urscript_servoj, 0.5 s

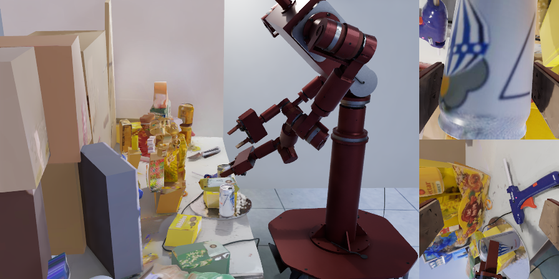R joints 98 -92 -86 -85 122 20 -44, 209 -291 172, 83 22 -51, -49 -14 -86, 74. L joints 23 113 39 -34 26 58 54, 277 -97 101, 76 -31 -58, 34 94 -6, 61. Camera 537 1776 934, -10 -93 -34, -99 10 0
servoj([1.7172, -1.6079, -1.5028, -1.4770, 2.1327, 0.3474, -0.7663]) # right
rq_move(1) # right
servoj([0.4046, 1.9772, 0.6739, -0.5913, 0.4458, 1.0144, 0.9356]) # left
rq_move(46) # left

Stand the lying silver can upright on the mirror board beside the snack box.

servoj([1.7184, -1.6114, -1.5076, -1.4780, 2.1278, 0.3423, -0.7673]) # right
rq_move(0) # right
servoj([0.3924, 1.9684, 0.6486, -0.6417, 0.4423, 1.0348, 0.9658]) # left
rq_move(190) # left
